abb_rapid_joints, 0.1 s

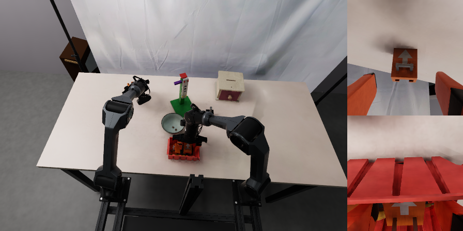R joints 46 115 -70 14 61 39, 196 -35 49, -26 2 -97, -5 -100 0, 63. L joints -14 131 -93 49 36 99, 556 283 73, 57 35 -74, -57 82 -5, 65. Camera -193 48 943, 54 0 -84, 2 -100 2
T_ROB_R: MoveAbsJ [46.1,114.7,-69.8,13.8,60.7,38.6], vmax, fine, tool0;
T_ROB_R: g_MoveTo 63.0;
T_ROB_L: MoveAbsJ [-13.8,130.6,-93.3,49.0,35.8,98.9], vmax, fine, tool0;
T_ROB_L: g_MoveTo 65.3;

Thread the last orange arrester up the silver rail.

T_ROB_R: g_MoveTo 64.4;
T_ROB_L: MoveAbsJ [-13.8,131.1,-93.7,53.4,35.5,99.4], vmax, fine, tool0;
T_ROB_L: g_MoveTo 64.9;
